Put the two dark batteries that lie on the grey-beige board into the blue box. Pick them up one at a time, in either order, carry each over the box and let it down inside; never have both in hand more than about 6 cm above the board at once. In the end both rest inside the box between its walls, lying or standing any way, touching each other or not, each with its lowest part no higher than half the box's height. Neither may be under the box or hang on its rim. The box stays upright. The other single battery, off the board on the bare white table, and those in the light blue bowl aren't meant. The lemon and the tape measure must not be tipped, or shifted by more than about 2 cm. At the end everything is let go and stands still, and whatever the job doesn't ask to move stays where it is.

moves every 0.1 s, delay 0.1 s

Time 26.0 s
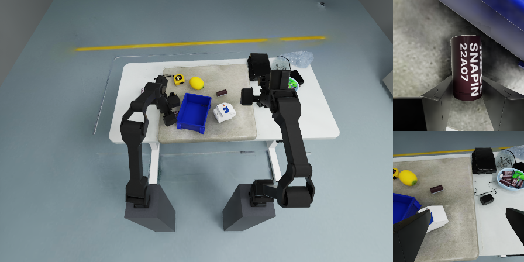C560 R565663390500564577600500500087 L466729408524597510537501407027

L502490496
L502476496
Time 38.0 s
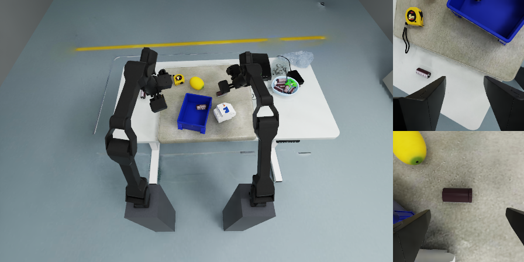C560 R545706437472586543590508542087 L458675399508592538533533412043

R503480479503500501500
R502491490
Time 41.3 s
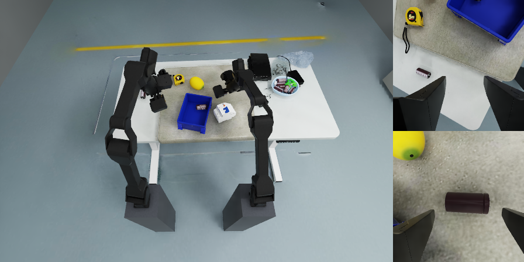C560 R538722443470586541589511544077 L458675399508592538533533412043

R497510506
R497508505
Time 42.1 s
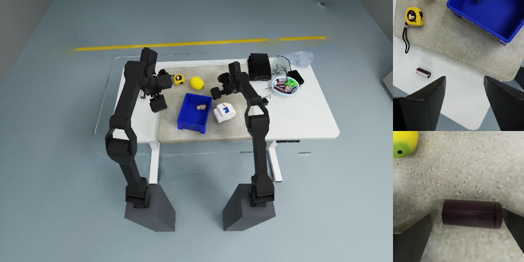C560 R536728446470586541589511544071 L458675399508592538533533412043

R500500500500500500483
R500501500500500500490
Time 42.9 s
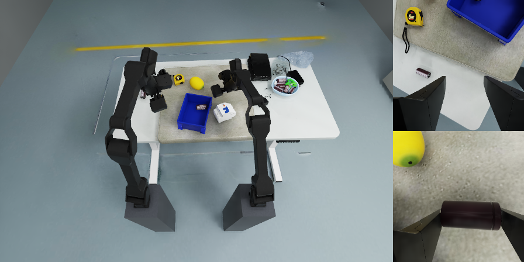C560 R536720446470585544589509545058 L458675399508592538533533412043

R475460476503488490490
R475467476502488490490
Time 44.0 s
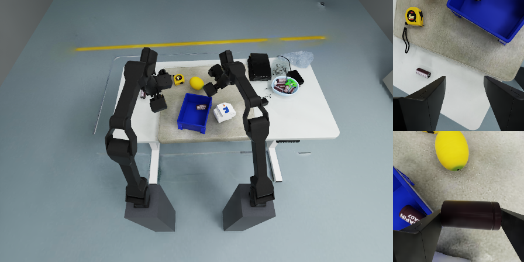C560 R523704434474588541580496560058 L458675399508592538533533412043

R428505428487489488490
R440502429489490487490
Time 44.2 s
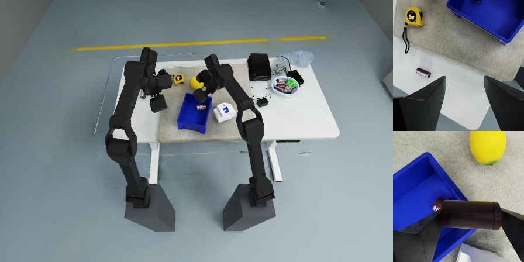C560 R506704418479593529573495568058 L458675399508592538533533412043

R465500450494494490490
R488500479498497495490
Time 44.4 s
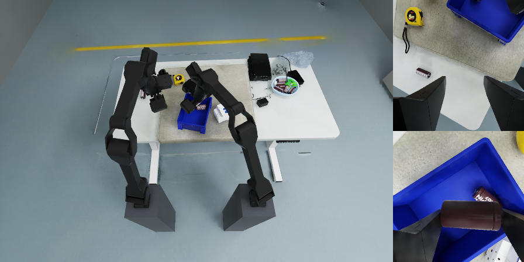C560 R498704408484596524569493572058 L458675399508592538533533412043

R500500497
R502500501
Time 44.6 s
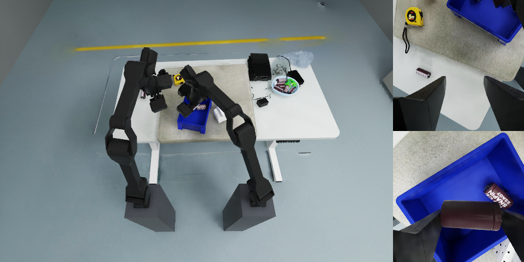C560 R497704405486596523568492572058 L458675399508592538533533412043

hold
hold
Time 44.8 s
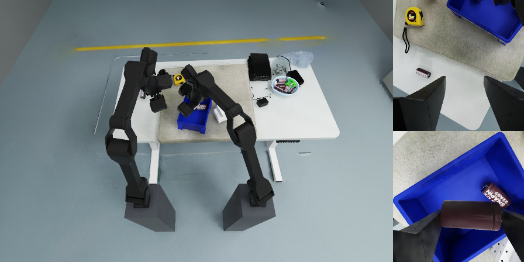C560 R497704405486596523568492573058 L458675399508592538533533412043

hold
hold
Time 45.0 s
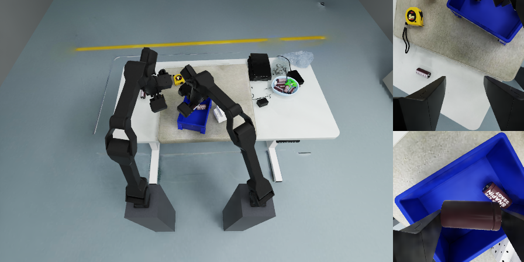C560 R497704405486596523568492573058 L458675399508592538534533412043

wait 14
R505500500499493498490
R509501499499486495490
R511503499498482493490
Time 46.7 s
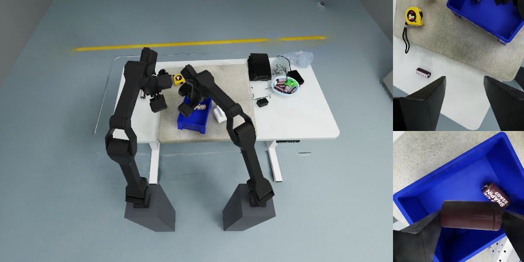C560 R499704405488597522561490578058 L458675399508592538534533412043

R510505498498482493490
R507510498497487494490
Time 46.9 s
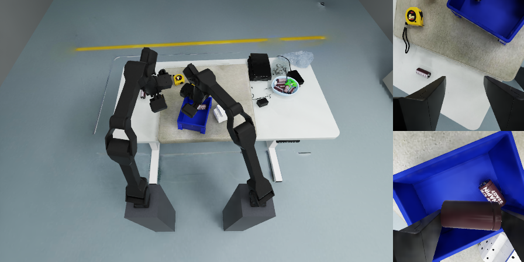C560 R501705405489598519553489584058 L458675399508592538534533412043

R504514499497493496490
R501509500498498498490
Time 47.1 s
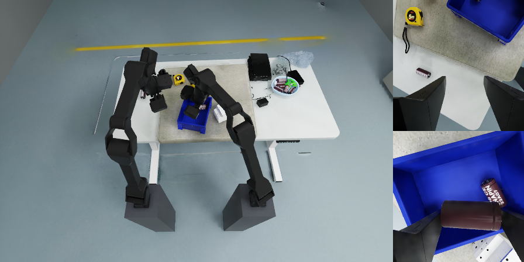C560 R502707405491598516545489589058 L458675399508592538534533412043

R500509500498499499490
R500511500498500499490
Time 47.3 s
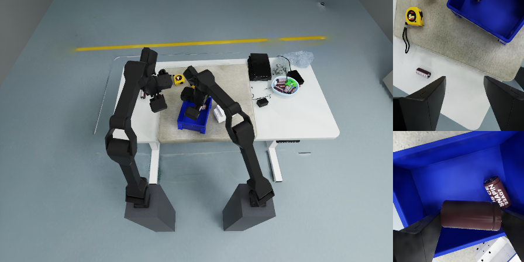C560 R502709405492599515545490589058 L458675399508592538534533412043

R500509500
R500510500498500499490
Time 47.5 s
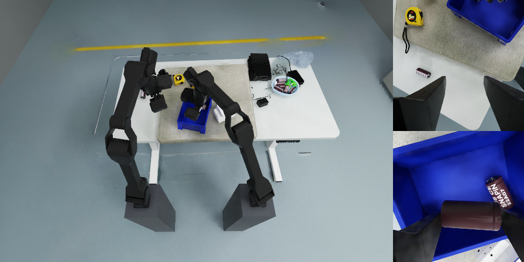C560 R502711404493599513544491589058 L458675399508592538534533412043

R500511500497500498490
R500509499
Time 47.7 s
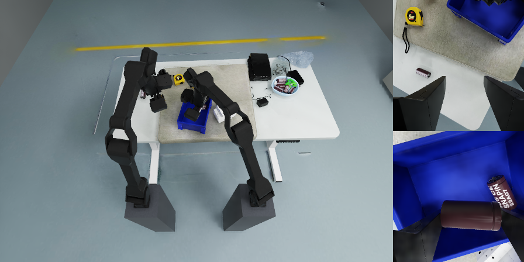C560 R502713405494599512544492589058 L458675399508592538534533412043

R500509499498500499490
R500512500498500499490
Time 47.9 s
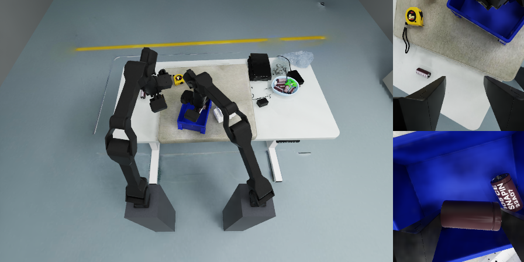C560 R502715404495599510544493589058 L458675399508592538534533412043

R501510500
R501511500498500499490
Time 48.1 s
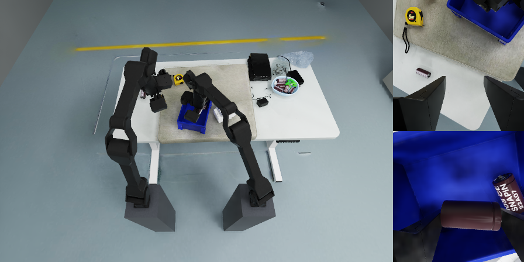C560 R503717404496600508544494589058 L458675399508592538534533412043

R500512500497500499490
R500509499
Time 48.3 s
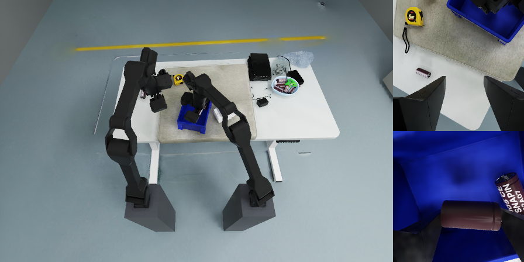C560 R502720404497600507544495590058 L458675399508592538534533412043

R500509500498500499490
R500511500498500499490
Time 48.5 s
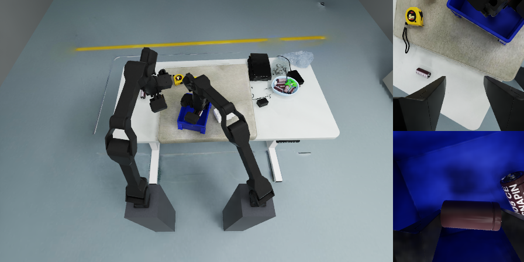C560 R503721404497600506544496590058 L458675399508592538534533412043

R500511500498500499490
R501510499498500499490
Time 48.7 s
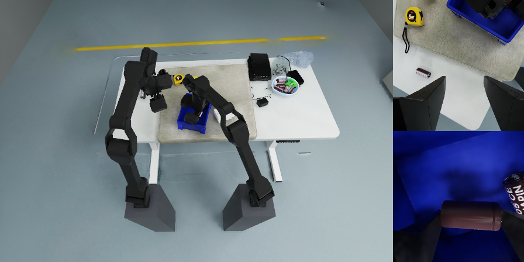C560 R503724404499600504544497590058 L458675399508592538534533412043

R500504500499500499518
R499502500499500500518
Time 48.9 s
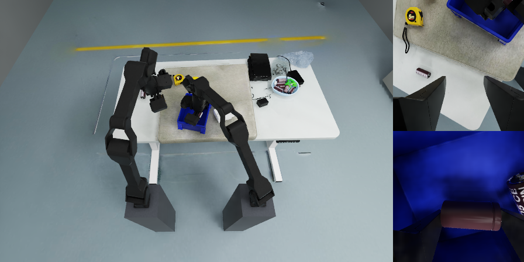C560 R503725404499600504544497590060 L458675399508592538534533412043

R500500501500500500513
hold
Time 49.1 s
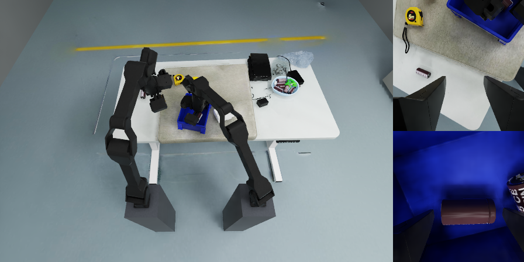C560 R503725404499600503544497590076 L458675399508592538534533412043

hold
hold
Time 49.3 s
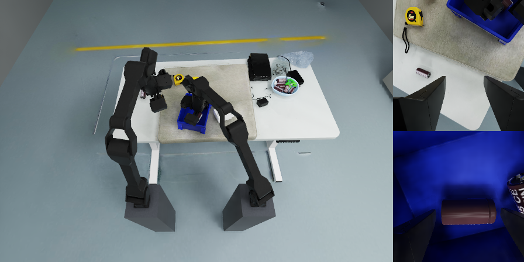C560 R503725404499600503544498590074 L458675399508592538534533412043

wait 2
R499481500504500503500
R499463500509500505500
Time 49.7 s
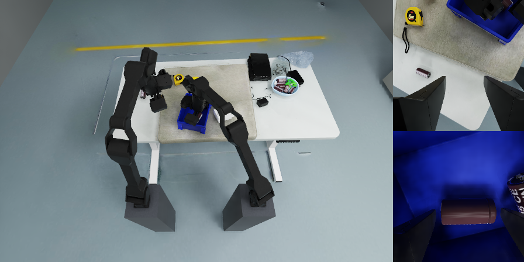C560 R503724404499600504544497590074 L458675399508592538534533412043

R501448497511500506500
R504444494511500506500
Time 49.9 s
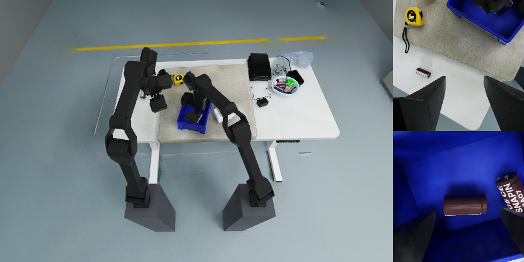C560 R503713404493599512545492589074 L458675399508592538534533412043

R508451486506500504500
R511458480503500502500
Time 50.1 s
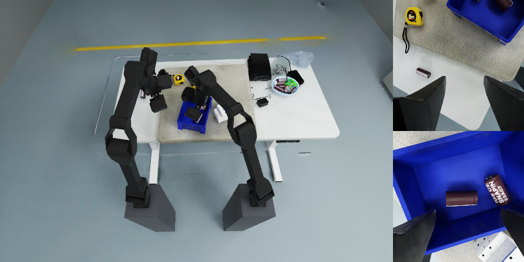C560 R503704403490598517545489589074 L458675399508592538534533412043

R508478486
R503493495
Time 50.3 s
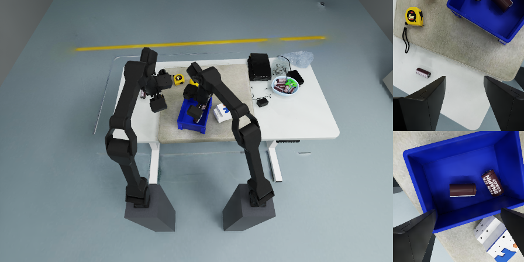C560 R506697399490598518545488589074 L458675399508592538534533412043

hold
hold
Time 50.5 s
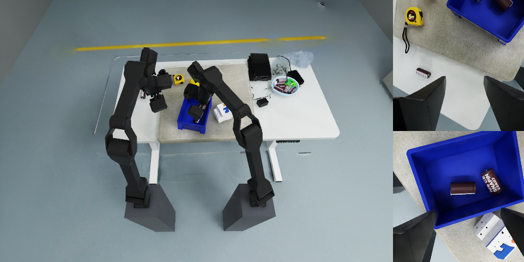C560 R506696399490598518545488589074 L458675399508592538534533412043

hold
hold
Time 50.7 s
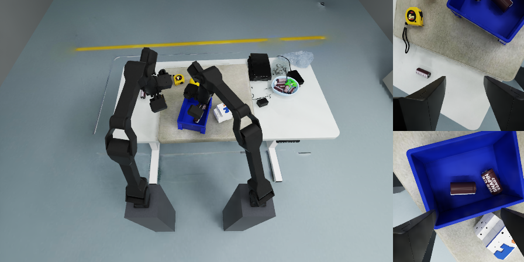C560 R506696399490598518545488589074 L458675399508592538534533412043

hold
hold
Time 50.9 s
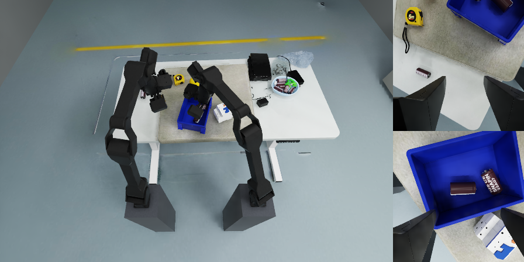C560 R506696399489598518545488589074 L458675399508592538534533412043

hold
hold
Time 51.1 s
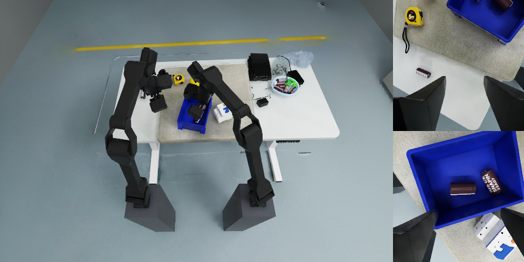C560 R506696399489598518545488589074 L458675399508592538534533412043

hold
hold
